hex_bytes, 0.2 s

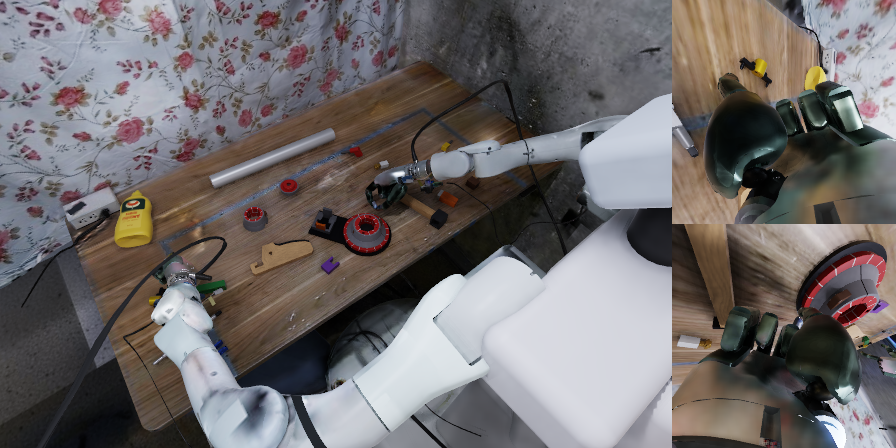R 114 964 758, -51 72 -48, 60 -11 -79, 0, tips 46 -151 236, 44 -158 234, 37 -138 147, 59 -137 142, 72 -143 123. L -423 940 470, -70 72 -4, -7 -1 100, 88, tips -44 124 233, -43 227 229, -9 153 138, 12 156 132, 27 165 118. Camera 1002, 0 81 59, 100 0 0

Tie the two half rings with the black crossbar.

800800800800800800FFF8008008008008008008008008008008008008008008008197F68547F181781D0D5800800800800800800800800800800800800800800800
